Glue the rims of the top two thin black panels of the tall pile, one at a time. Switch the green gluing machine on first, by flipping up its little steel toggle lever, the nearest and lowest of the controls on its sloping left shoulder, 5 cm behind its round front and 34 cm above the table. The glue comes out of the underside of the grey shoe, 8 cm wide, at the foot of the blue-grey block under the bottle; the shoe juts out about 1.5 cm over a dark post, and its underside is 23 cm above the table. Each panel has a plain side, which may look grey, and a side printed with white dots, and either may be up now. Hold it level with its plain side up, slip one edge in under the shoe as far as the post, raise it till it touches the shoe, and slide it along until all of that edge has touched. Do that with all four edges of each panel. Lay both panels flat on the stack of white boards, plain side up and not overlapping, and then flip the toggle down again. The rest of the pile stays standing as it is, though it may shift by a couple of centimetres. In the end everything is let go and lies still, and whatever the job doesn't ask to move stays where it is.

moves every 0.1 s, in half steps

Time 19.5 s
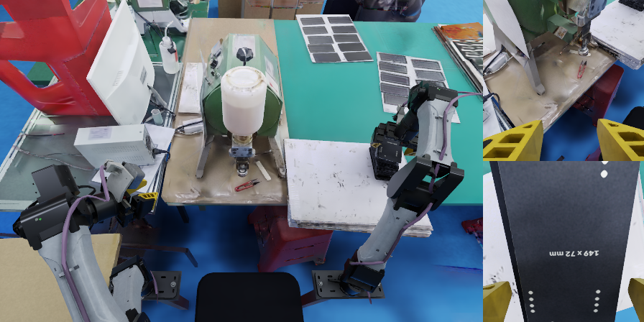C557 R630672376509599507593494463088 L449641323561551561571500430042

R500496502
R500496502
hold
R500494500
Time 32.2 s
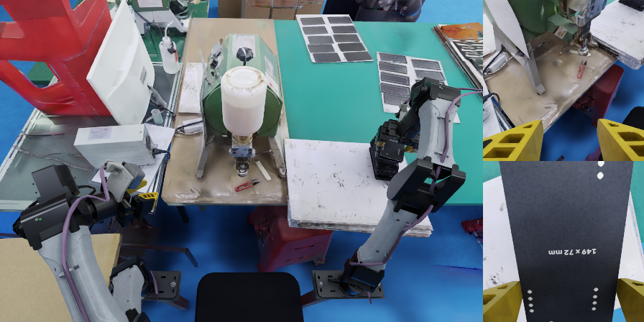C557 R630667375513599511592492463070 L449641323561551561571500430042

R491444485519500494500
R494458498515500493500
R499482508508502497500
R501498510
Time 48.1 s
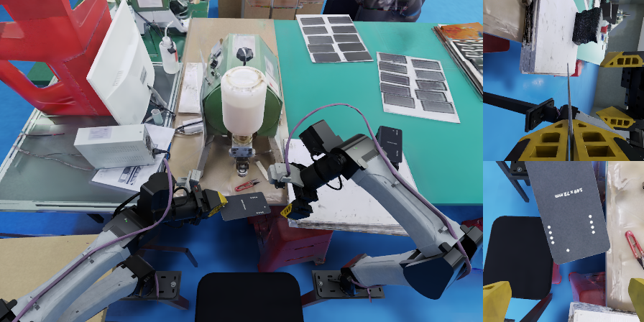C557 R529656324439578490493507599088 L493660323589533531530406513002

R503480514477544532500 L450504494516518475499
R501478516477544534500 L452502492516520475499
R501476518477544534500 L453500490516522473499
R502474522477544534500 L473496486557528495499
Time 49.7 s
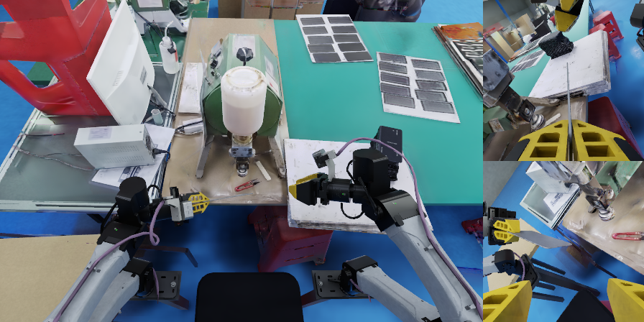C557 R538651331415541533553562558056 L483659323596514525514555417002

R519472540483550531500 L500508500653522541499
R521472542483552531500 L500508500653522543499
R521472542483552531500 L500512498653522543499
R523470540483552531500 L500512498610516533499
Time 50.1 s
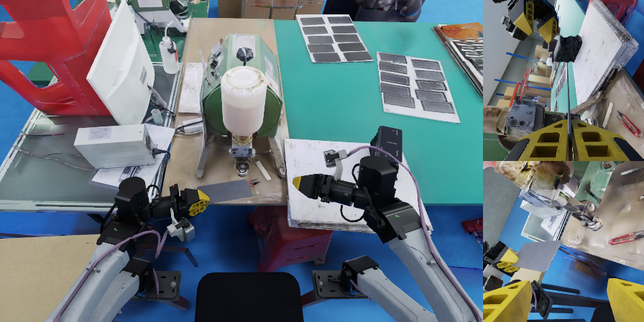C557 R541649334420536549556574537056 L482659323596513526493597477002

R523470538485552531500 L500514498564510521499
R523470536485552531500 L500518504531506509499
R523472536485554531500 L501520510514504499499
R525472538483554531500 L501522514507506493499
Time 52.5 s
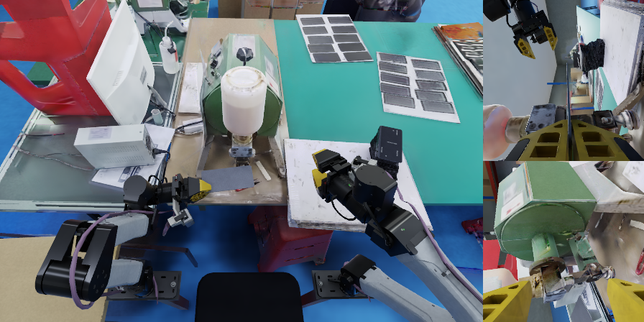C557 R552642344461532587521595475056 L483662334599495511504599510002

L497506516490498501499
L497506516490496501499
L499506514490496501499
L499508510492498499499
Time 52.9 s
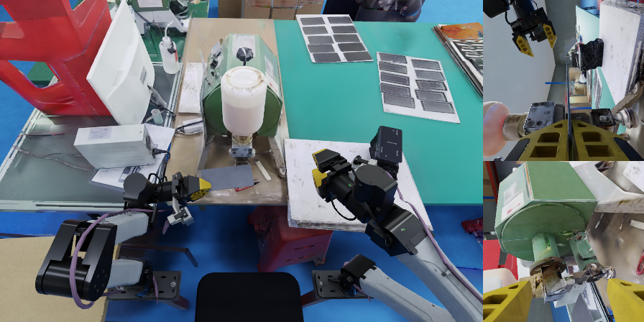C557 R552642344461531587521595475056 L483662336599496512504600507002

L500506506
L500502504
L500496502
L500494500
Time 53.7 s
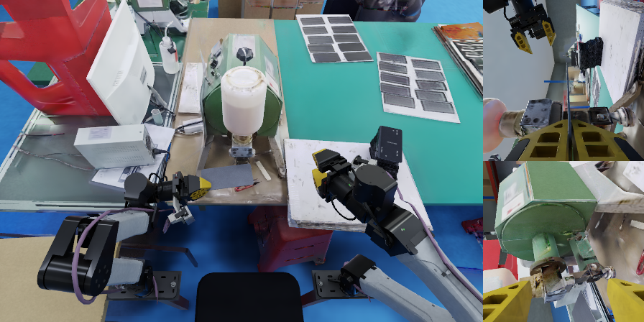C557 R552642344461531587521595475056 L483663336599495512504600506002

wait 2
L500500504
L499500510
L499500514
L501502518
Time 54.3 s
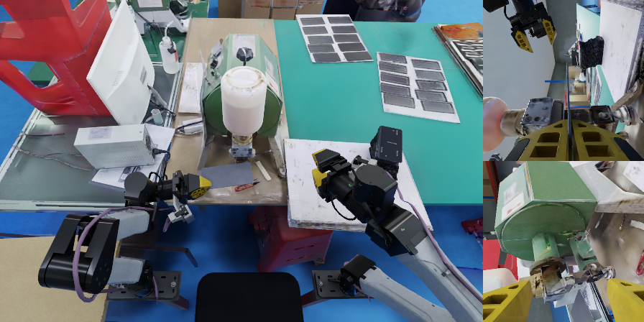C557 R552642344461531587521595475056 L483662338599495513504600506002

L500504520
L501504518
L501502518
L499502518
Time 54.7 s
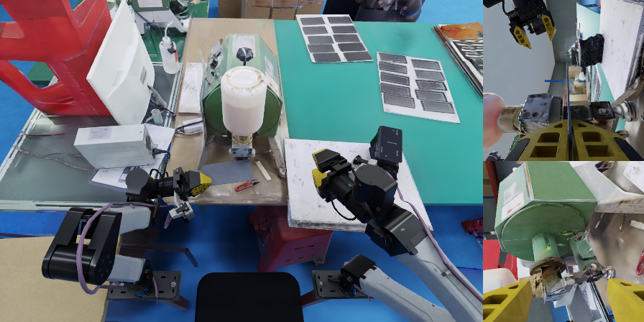C557 R552642344461531587521595475056 L483662340599495513504600506002

L499502516
L499504516
L501504514
L501504516
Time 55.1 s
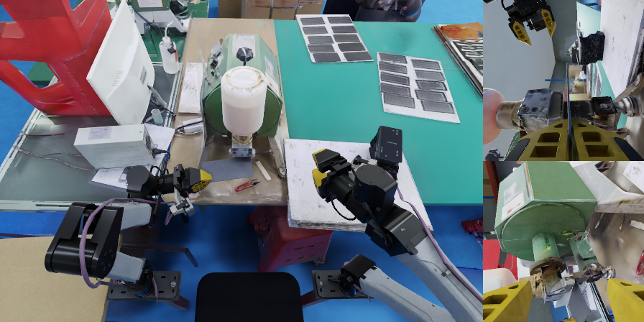C557 R552642344461531587521595475056 L483662343599495513504600507002

L501506518
L501506518
L500500500500500500499
L500500500500500500499
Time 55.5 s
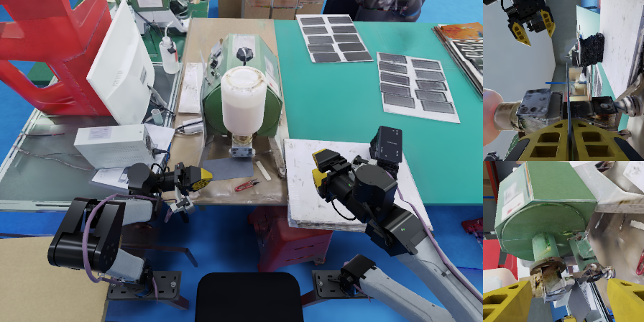C557 R552642344461531587521595475056 L483662344599495511504600507002

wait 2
L500502498
L500502494
L499502494
L499502492
L501504492
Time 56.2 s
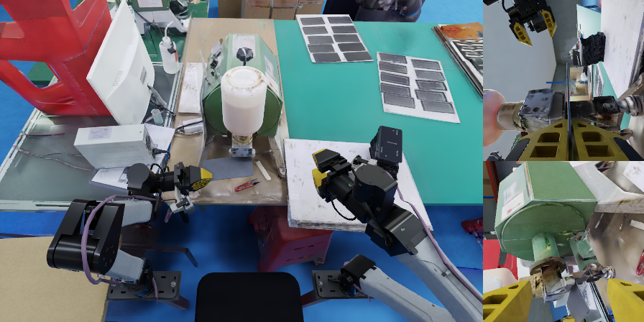C557 R552642344461531587521595475056 L483662343599495512504600508002

L501506492
L500506494
L500508494
L500508494
L500508494
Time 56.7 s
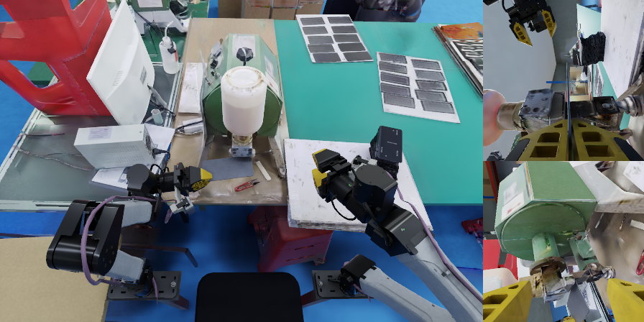C557 R552642344461531587521595475056 L483662343599495512504600508002

L500506496
L500502496
hold
hold
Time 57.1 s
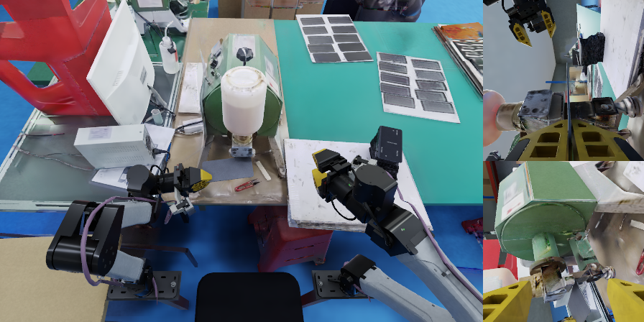C557 R552642344461531587521595475056 L483662343599495512504600508002

hold
hold
hold
L500498498498500502499
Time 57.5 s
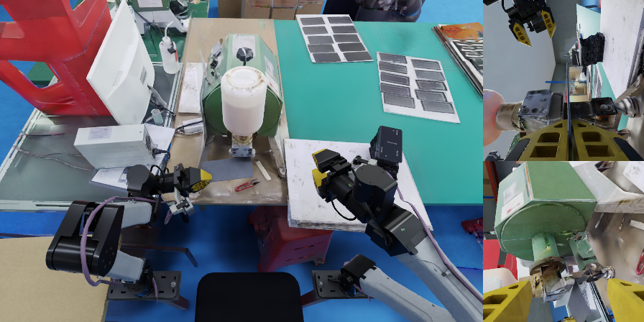C557 R552642344461532587521595475056 L483662343599495512504600507002

L498494498496500502499
L498490498
L500488500
L500488502
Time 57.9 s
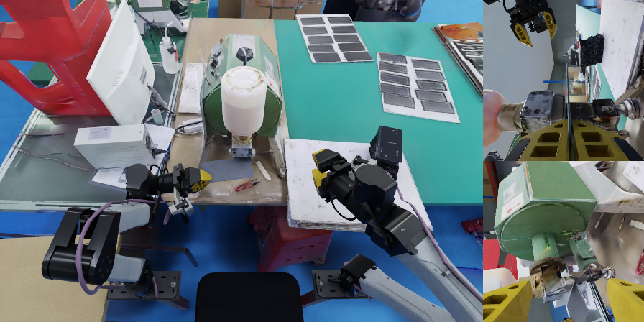C557 R552642344461532587521595475056 L483661342599496512504600505002

L500482504
L500478506
L500476506
L499474508
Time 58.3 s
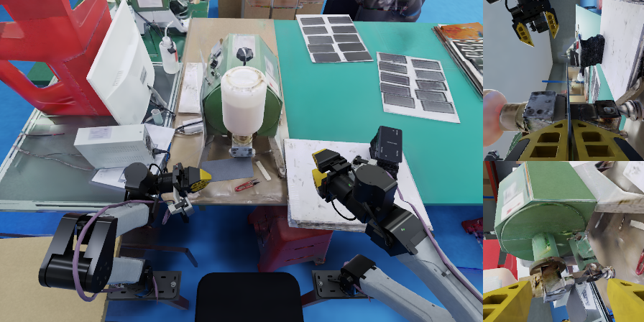C557 R552642344461532587521595475056 L483660341599496512504600503002

L499472508
L499470508
L499466508508500499499
L499468508510500499500
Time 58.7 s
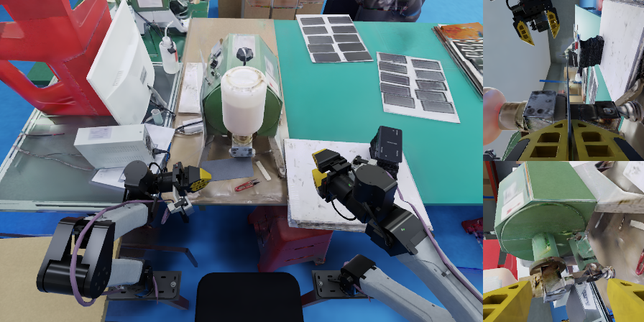C557 R552642344461532587521595475056 L483659341599497512503600500002

L499468508512500499500
L499470508512500499500
L499470508514500499500
L499470508514500499500
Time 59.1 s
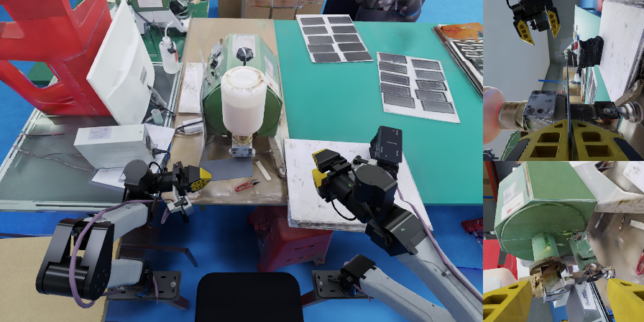C557 R552642344461532587521595475056 L483659341599497512503600498002

L499472508514500499500
L500472506516498499500
L500500500500500500500
hold
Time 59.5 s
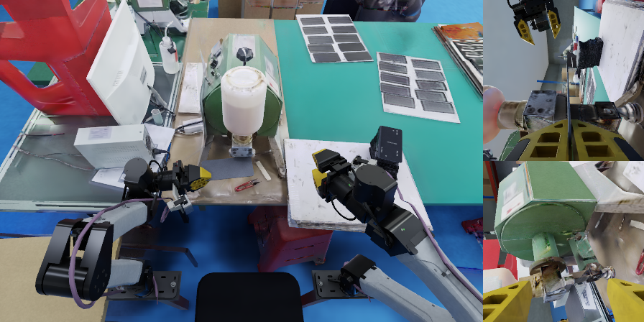C557 R552642344461532587521595475056 L483658342599498511503600497002

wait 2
L504504504510498499500
L507506507518498498500
L517506509518498498500
L525504510516494499500
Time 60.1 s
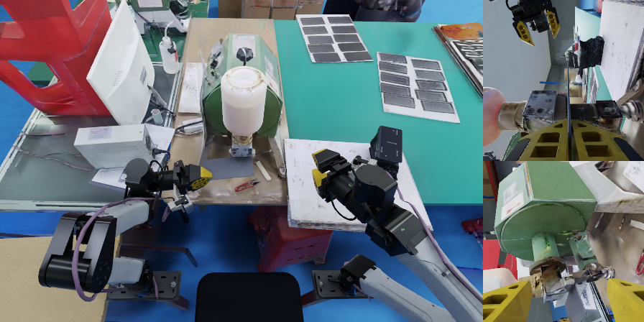C557 R552642344461532587521595475056 L484659342599497511503600501002

L533500509510494501500
L538498507508496501500
L540498507
L540498507504498502499
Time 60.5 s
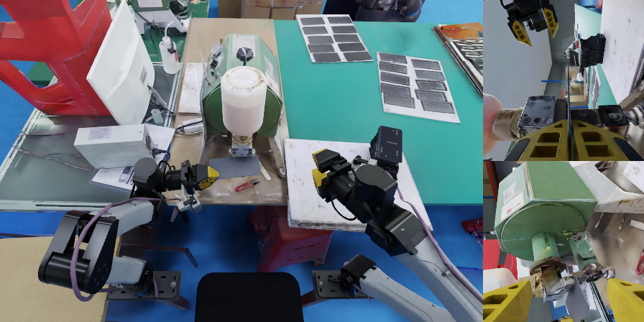C557 R552642344461532587521595475056 L489659343599497513503600503002

L542496507
L542498507
L542498507504500502500
L542498507
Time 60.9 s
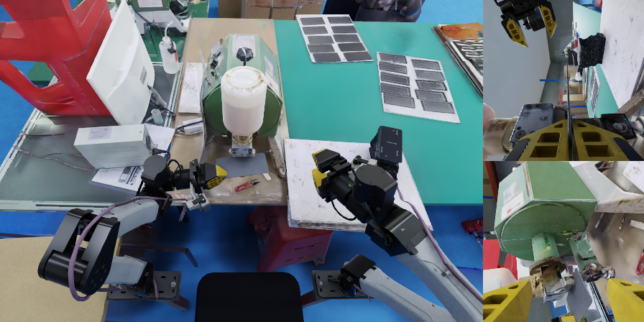C557 R552642344461532587521595475056 L494659344599498513502600503002

L544498508506500504500
L544498506506500504499
L544498506506502502499
L544498506506502502499
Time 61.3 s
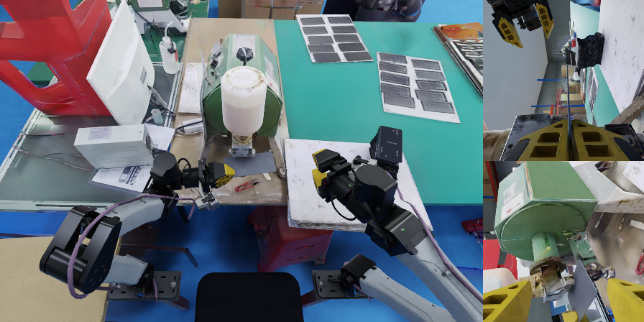C557 R552642344461532587521595475056 L500659345599500514499600502002

L544498506506502502499
L544500506506502502499
L544500506506502502499
L544500506506502502499
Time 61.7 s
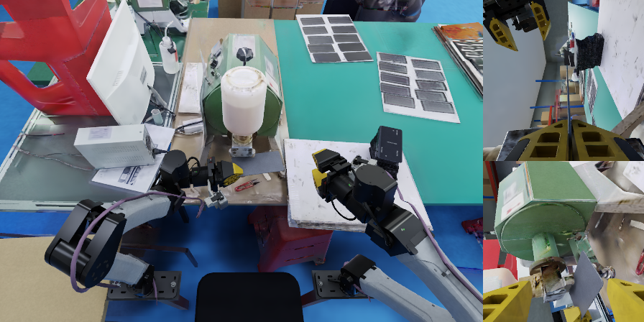C557 R552642344461532587521595475056 L506659346599502514498600503002

L544498506
L544498504
L534500503
L522498502
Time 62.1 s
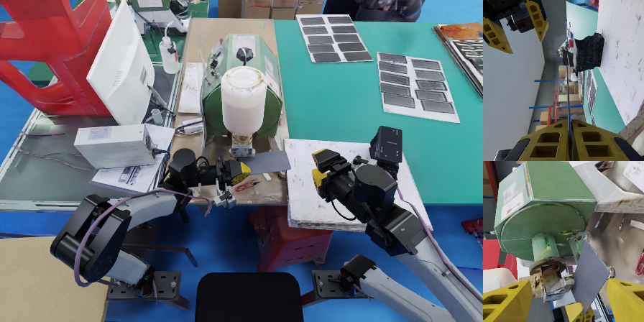C557 R552642344461532587521595475056 L511659346599503514497600503002

L512500501
L510500499
L511510489504500500499
L510522477
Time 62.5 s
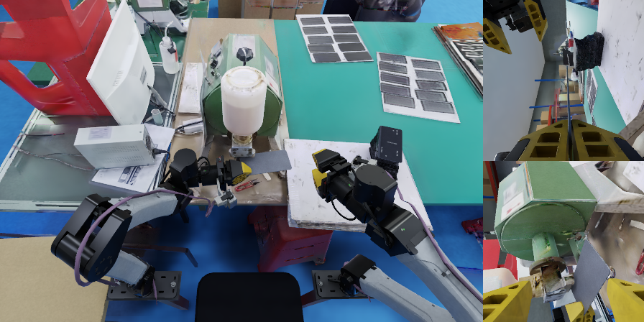C557 R552642344461532587521595475056 L512659347599503515497600504002

L510524451502490500499
L506528424502482500499
L499526416496474500499
L486526433492464499499
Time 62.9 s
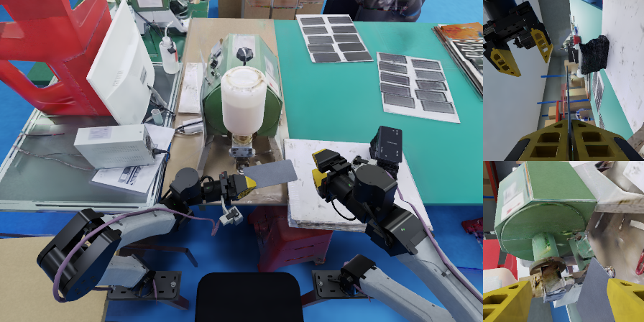C557 R552642344461532587521595475056 L514658334598498521499599510002

L477534458488458501499
L472544470484454503499
L470548479482454504499
L467552483480454504499
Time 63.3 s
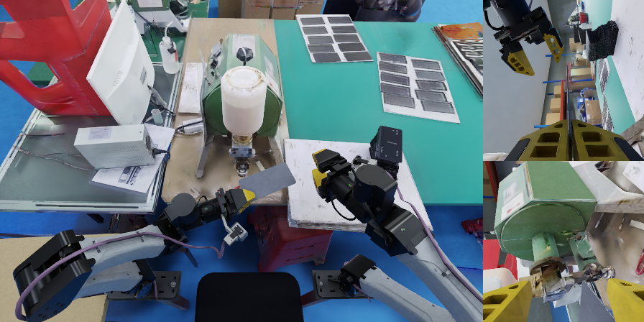C557 R552642344461532587521595475056 L513656325593493537503599512002

L467556487477454506499
L465562489477456506499
L465562491479456508499
L462562495481456508499
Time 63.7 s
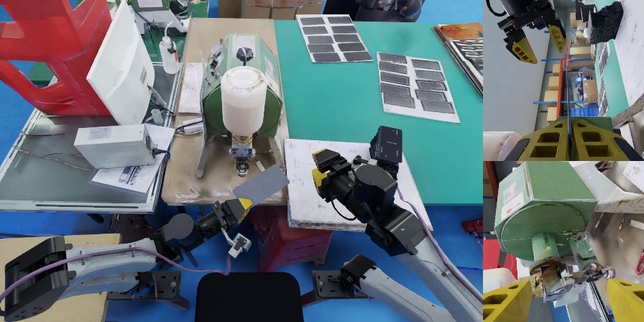C557 R552642344461532587521595475056 L510656320585491552505599509002

L462560497481456508499
L460560499483454509499
L460558503483454507499
L458554503485452507499
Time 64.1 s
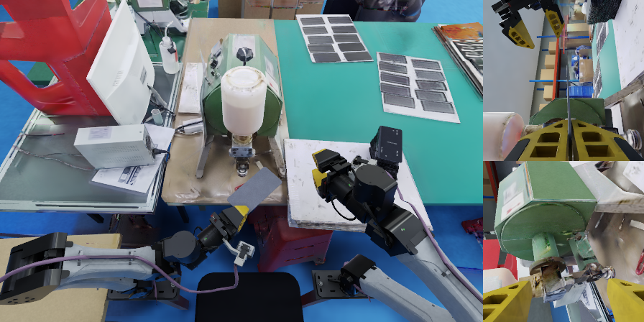C557 R552642344461532587521595475056 L508657317574492567505600505002

L457550506488450505499
L457546508488448503499
L455540514490444501499
L453528516490440497499
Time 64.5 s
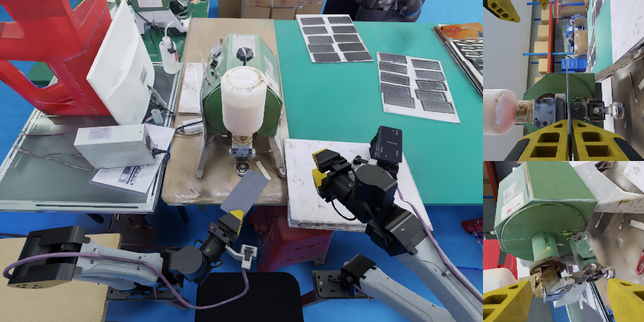C557 R552642344461532587521595475056 L504661316557496582503600503002

L454516518491440493499
L456510520493440491499
L464512527495446494499
L472516528496454498499
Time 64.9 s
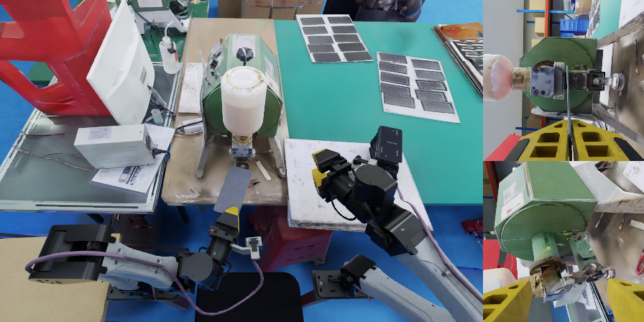C557 R552642344461532587521595475056 L500661319532496595508600502002

L478514520496468500499
L485512517498478502499
L488514519500482504499
L496518522499486510499
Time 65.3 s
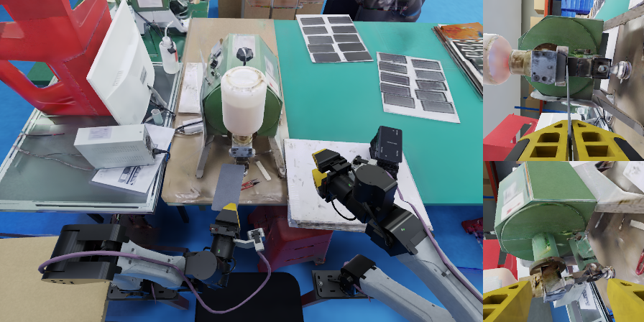C557 R552642344461532587521595475056 L499660321520496598512599502002

L500520522499488512499
L501516518499490510499
L503522512499494512499
L501528506501498514499
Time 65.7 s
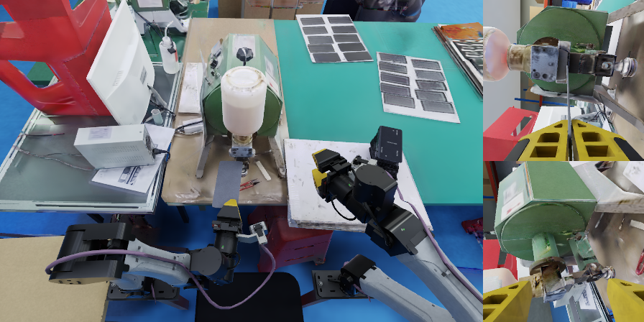C557 R552642344461532587521595475056 L499659324514496599513599502002

L500526504501500514499
L500524504501500514499
L500524504499500514499
L500524504499500512499
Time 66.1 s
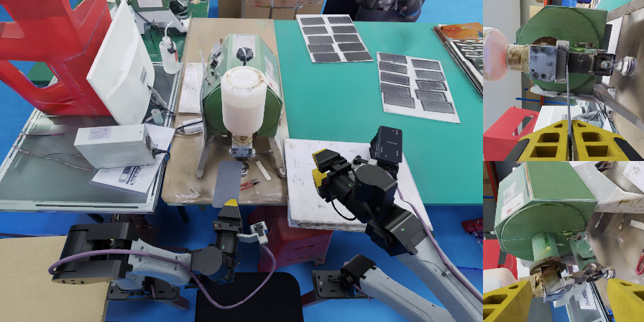C557 R552642344461532587521595475056 L499660324514496599511599502002

L500522502499502510499
L498516500499502508499
L500512500500502506499
L502506500
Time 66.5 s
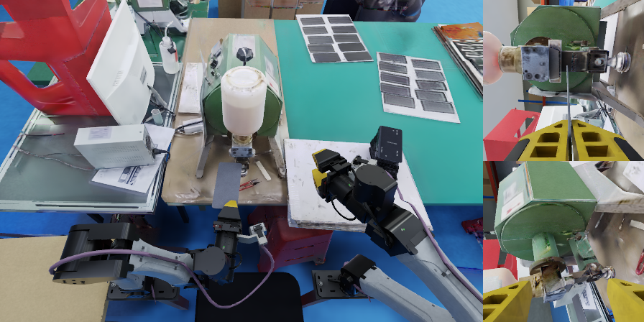C557 R552642344461532587521595475056 L499662324514497599507600502002

hold
hold
hold
hold
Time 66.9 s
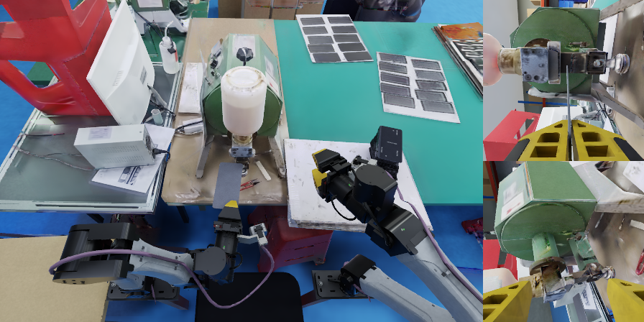C557 R552642344461532587521595475056 L499662324515497599507600502002

hold
L500498506
L499498512
L499498512
L501496514
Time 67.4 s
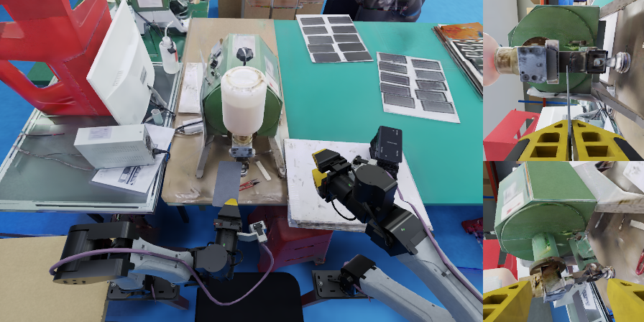C557 R552642344461532587521595475056 L499663326514497599506600502002

L501494514
L501492514
L503490512
L503490514
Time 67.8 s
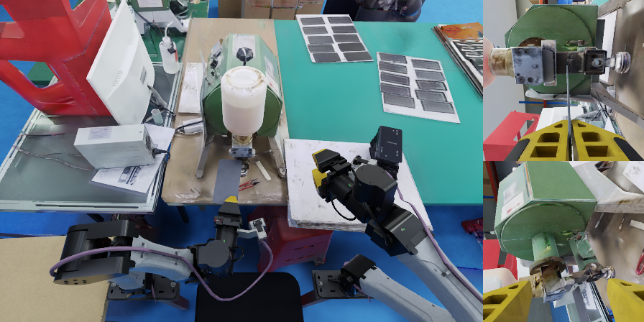C557 R552642344461532587521595475056 L498664328514498599505600502002

L503488512500502494499
L503486512500502494499
L503486512500502494499
L503484514500502494499
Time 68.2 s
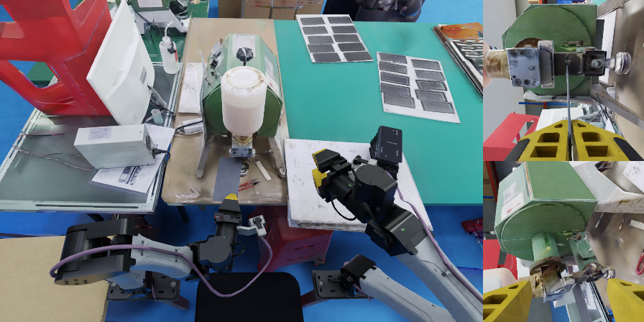C557 R552642344461532587521595475056 L498664330514498599504600501002

L503482516501500492499
L500500500500500500499
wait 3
L500500498
L500500496
L500500494
L499500492
L499500494
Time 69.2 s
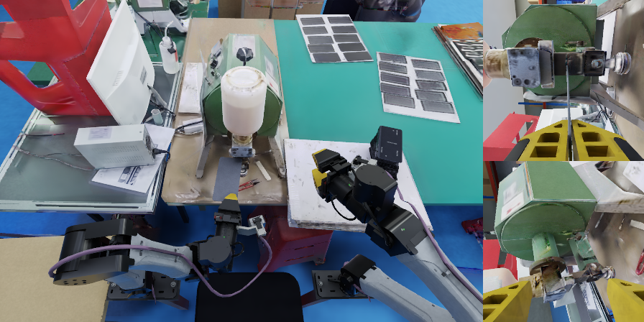C557 R552642344461532587521595475056 L498664330515498599504600501002

L498500496
L498498496
L498498496
L498498496
L500498496
L500498496
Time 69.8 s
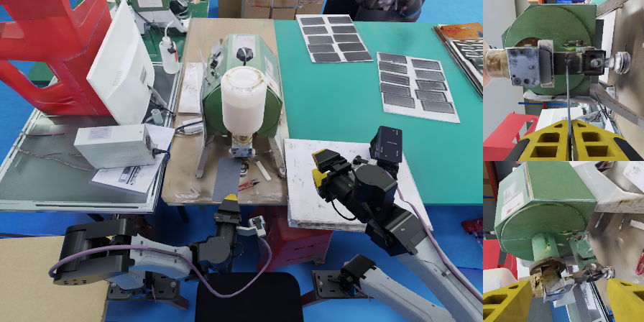C557 R552642344461532587521595475056 L498664330514498599504600501002

hold
hold
hold
hold
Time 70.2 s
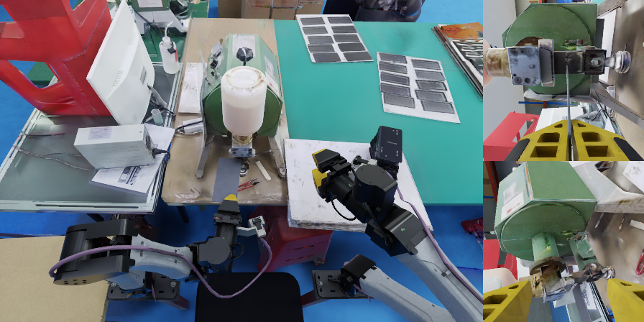C557 R552642344461532587521595475056 L498664330514498599504600501002

hold
L502498500500502496499
L504498500501504490499
L504494500501504492499
L502490500500502494499
L502484500
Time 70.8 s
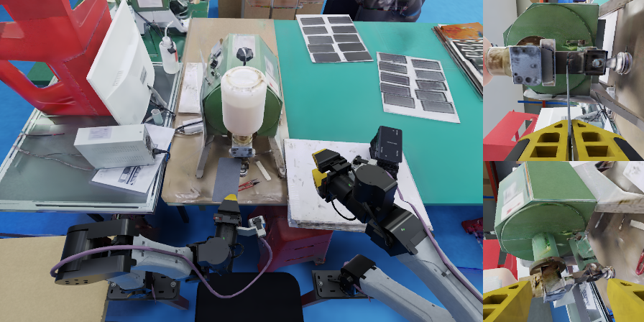C557 R552642344461532587521595475056 L498664330514498599506600502002

L502480500
L502474500
L502470500
L504468500
